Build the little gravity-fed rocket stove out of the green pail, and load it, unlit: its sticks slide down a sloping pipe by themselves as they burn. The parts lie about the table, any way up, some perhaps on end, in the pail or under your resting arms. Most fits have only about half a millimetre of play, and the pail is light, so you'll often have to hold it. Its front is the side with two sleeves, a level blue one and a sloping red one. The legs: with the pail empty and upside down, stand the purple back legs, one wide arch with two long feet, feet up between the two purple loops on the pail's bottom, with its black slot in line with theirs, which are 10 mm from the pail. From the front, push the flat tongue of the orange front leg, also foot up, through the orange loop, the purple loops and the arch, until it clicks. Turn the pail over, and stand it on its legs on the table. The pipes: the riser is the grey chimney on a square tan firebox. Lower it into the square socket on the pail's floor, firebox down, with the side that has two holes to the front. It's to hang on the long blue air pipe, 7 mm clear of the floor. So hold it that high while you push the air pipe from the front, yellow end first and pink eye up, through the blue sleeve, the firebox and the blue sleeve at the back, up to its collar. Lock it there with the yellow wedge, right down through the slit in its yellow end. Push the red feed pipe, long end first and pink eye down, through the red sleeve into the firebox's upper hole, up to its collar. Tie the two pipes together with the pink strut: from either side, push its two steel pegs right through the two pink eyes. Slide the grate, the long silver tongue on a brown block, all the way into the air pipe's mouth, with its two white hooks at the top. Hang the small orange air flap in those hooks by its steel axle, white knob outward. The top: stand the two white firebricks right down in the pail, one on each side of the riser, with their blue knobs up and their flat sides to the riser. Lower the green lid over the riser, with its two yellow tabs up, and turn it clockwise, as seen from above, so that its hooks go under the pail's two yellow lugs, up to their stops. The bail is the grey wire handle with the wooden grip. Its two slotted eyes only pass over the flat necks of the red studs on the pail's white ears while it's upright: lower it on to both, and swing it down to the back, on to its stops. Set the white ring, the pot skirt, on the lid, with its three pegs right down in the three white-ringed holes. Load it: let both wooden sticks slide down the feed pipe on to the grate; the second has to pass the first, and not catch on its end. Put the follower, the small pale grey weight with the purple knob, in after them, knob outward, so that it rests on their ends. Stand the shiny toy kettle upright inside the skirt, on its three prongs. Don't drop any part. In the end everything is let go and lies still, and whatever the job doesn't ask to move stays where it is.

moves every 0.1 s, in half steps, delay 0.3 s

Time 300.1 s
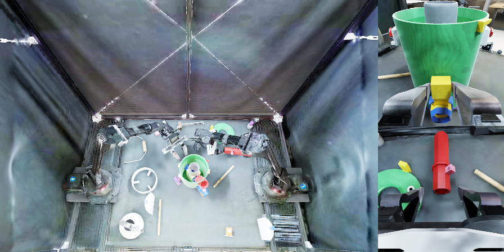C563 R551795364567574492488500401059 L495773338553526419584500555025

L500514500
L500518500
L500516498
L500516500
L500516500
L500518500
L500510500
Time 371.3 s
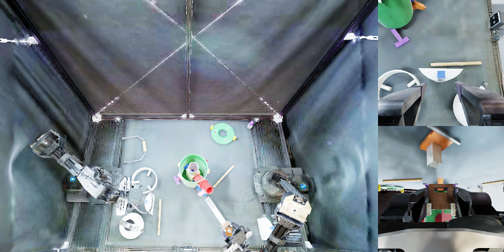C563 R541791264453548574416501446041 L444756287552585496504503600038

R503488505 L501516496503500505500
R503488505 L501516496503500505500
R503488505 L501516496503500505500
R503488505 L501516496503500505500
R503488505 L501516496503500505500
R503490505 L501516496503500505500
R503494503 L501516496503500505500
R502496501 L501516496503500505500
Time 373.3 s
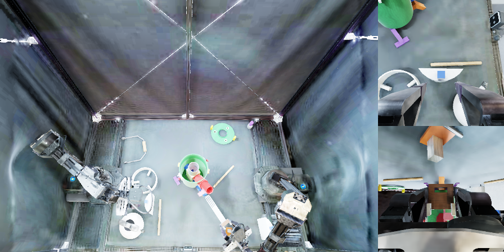C563 R541789266453549574416500446041 L444756287552585496504503600038

R489500513 L501516496503500505500
R490500511 L501516496503500505500
R490502511 L501516496503500505500
R487500514 L501516496503500505500
R487502515 L501516496503500505500
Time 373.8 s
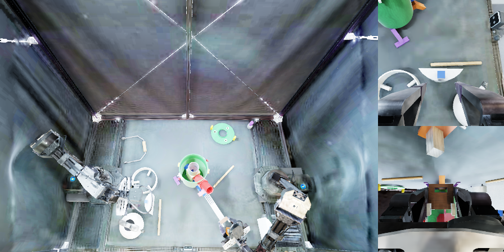C563 R540789269453549574415500447041 L444756287552585496504503600038

R492500510 L501516496503500505500
R495502505 L501516496503500505500
L501516496503500505500
L501516496503500505500
L501516496503500505500
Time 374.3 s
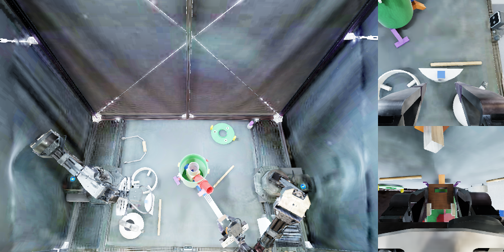C563 R538789271453549574415500447041 L444756287552585496504503600038

L501516496503500505500
L501516496503500505500
L501516496503500505500
L501516496503500505500
L501516496503500505500
L501516496503500505500
L501516496503500505500
L501516496503500505500
R485500524 L501516496503500505500
R471500548 L501516496503500505500
R459498566 L501516496503500505500
R456496571 L501516496503500505500
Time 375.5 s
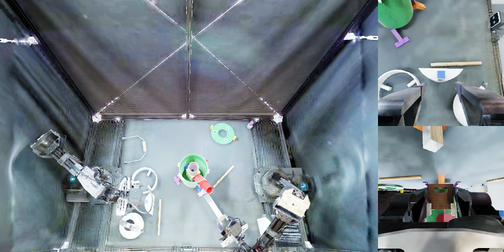C563 R538789271453549574416500446041 L444756287552585496504503600038

R457496568 L501516496503500505500
R460498563 L501516496503500505500
R471498542 L501516496503500505500
R478498534 L501516496503500505500
R481498531 L501516496503500505500
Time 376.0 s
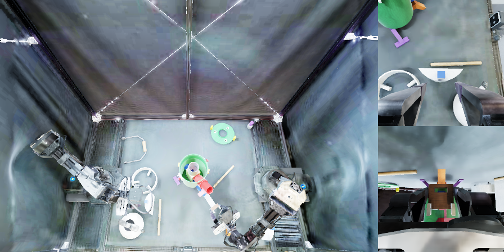C563 R528789287453549574416501446041 L444756287552585496504503600038

R481498531 L501516496503500505500
R482498529 L501516496503500505500
R487498522 L501516496503500505500
R489498515 L501516496503500505500
R491498515 L501516496503500505500
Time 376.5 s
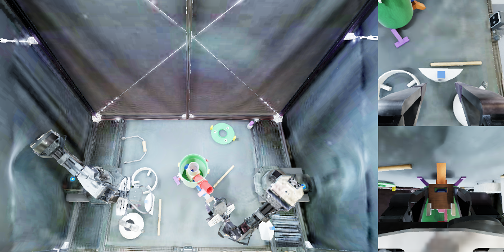C563 R523789294453549574416500446041 L444756287552585496504503600038

R491498513 L501516496503500505500
R491498513 L501516496503500505500
R491498515 L501516496503500505500
R494498510 L501516496503500505500
R497498505 L501516496503500505500
